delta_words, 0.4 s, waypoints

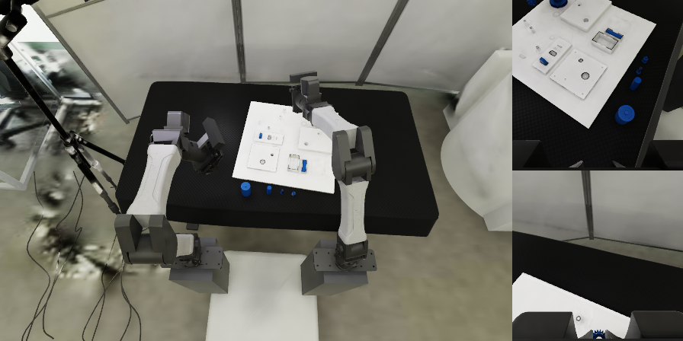R 152 866 761, -18 53 83, 98 0 21, 12. L -143 786 436, 61 74 26, 39 0 -92, 30. Camera 955, -1 88 47, 100 1 0

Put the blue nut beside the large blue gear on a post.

R left 35 down 12 away 20 ccw 2 close 12 L right 0 tipaway 0 close 1
